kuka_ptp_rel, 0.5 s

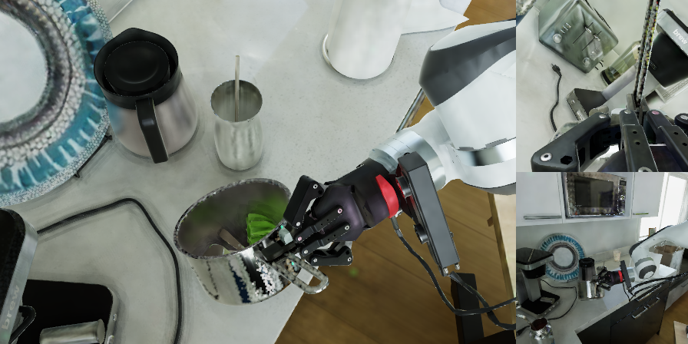R joints 39 -6 -52 -140 118 123 -12, 617 26 211, 81 59 -7, 45 -54 71, 4. Camera 626 188 745, 3 -45 -89, -100 -7 0

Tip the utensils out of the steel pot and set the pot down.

PTP_REL {A1 1.89, A2 3.65, A3 0.73, A4 4.74, A5 5.74, A6 3.59, A7 20.04}
GRIP(0.0)
